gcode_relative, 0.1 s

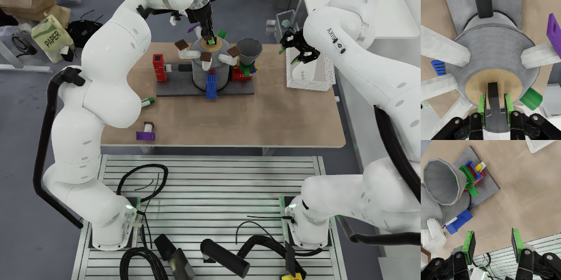R 479 -272 301, 22 28 -93, -49 -80 -36, 51. L 613 6 257, 0 -27 -96, 100 -5 1, 25. Camera -192 25 1009, 43 -2 -91, 0 -100 2

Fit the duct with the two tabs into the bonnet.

T1 G91 G1 X-17.9 Y19.7 Z-1.1 A-0.8 B0.2 C1.1 S56.5
T2 G91 G1 X-0.1 Y3.6 Z11.2
